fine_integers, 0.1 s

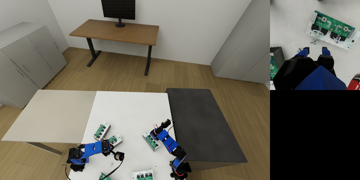R 170 -154 93, 3 4 -100, -76 -65 -5, 31. L 66 118 82, 0 0 -100, 87 -49 0, 33. Camera -80 -37 876, 64 3 -77, 7 -100 1
16971,-15379,9314,-28047,12977,-201,3117,6573,11816,8227,27145,15802,-27,3293

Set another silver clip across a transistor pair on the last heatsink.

16271,-15654,9836,-27892,12906,-313,3114,5614,11558,6859,26549,16869,-9,3586
